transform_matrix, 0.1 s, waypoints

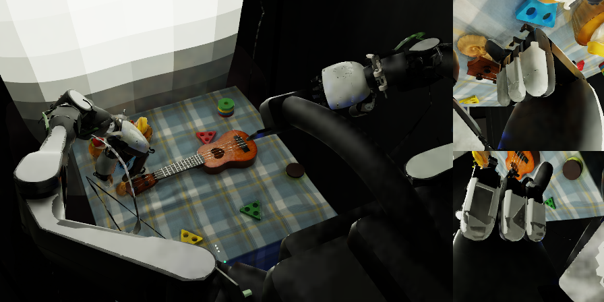R 374 -317 149, 1 0 -100, -44 -90 0, 55, tips 40 115 72, 44 38 85, 26 79 3, 39 82 -12, 57 74 -22. L 490 190 26, -46 29 -84, 32 -83 -46, 33, tips 23 -102 81, 24 -47 86, 19 -76 14, 35 -75 4, 52 -75 -7. Camera -245 248 857, 62 -29 -73, -42 -91 0
right matrix: 0.896 -0.445 0.005 0.374 -0.445 -0.896 0.001 -0.317 0.004 -0.003 -1.000 0.149; gripper: 0.055; thumb: 0.040 0.115 0.072; index: 0.044 0.038 0.085; middle: 0.026 0.079 0.003; ring: 0.039 0.082 -0.012; little: 0.057 0.074 -0.022
left matrix: 0.827 0.319 -0.463 0.490 0.481 -0.827 0.290 0.190 -0.291 -0.463 -0.838 0.026; gripper: 0.033; thumb: 0.023 -0.102 0.081; index: 0.024 -0.047 0.086; middle: 0.019 -0.076 0.014; ring: 0.035 -0.075 0.004; little: 0.052 -0.075 -0.007

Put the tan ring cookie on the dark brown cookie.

right matrix: 0.897 -0.442 0.007 0.374 -0.442 -0.897 0.002 -0.317 0.006 -0.005 -1.000 0.149; gripper: 0.061; thumb: 0.040 0.114 0.072; index: 0.044 0.039 0.085
left matrix: 0.825 0.322 -0.465 0.489 0.485 -0.825 0.290 0.196 -0.290 -0.465 -0.837 0.026; gripper: 0.039
